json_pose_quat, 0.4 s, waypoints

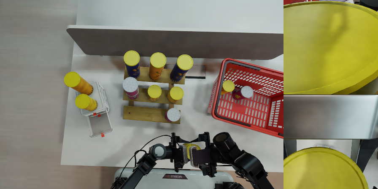R 218 -38 288, -5 52 -85, 100 9 -1, 87. L 217 -33 230, 8 -98 -20, -100 -9 2, 67. Camera 315 193 1079, 19 1 -98, 4 -100 -1
{"right": {"position": [0.218, -0.038, 0.288], "rotation": [0.205, -0.651, -0.708, -0.181], "gripper": 0.087}, "left": {"position": [0.217, -0.033, 0.230], "rotation": [0.433, 0.575, -0.518, 0.462], "gripper": 0.067}}

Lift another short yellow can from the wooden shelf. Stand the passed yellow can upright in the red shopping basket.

{"right": {"position": [0.219, -0.030, 0.282], "rotation": [0.203, -0.657, -0.704, -0.178], "gripper": 0.088}, "left": {"position": [0.218, -0.034, 0.234], "rotation": [0.435, 0.571, -0.518, 0.465], "gripper": 0.026}}
